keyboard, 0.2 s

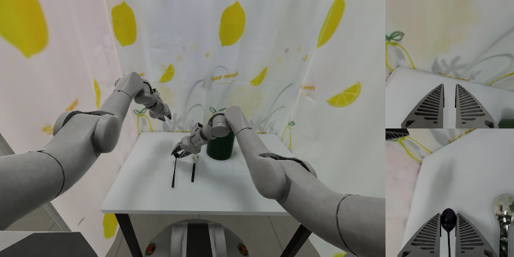R -84 536 647, -58 74 34, 81 58 10, 35. L -153 420 840, 14 71 69, 97 -25 6, 27. Base. Camera 592, 0 50 86, 100 0 0

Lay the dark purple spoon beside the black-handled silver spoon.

R> d1 f5 w1 k2 x11 L> z2
